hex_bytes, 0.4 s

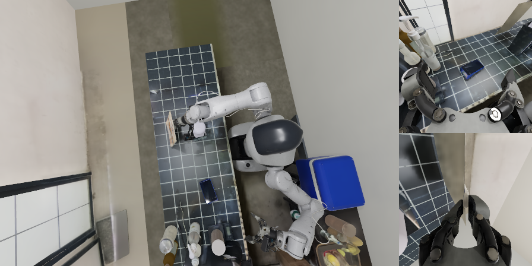R -170 1012 184, -67 73 -16, -71 -69 -16, 8. L 253 951 -389, -93 26 27, 28 -1 96, 121. Camera 1332, -1 99 13, 100 1 0

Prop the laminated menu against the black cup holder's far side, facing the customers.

801687714800800800FFF800800800800800800000
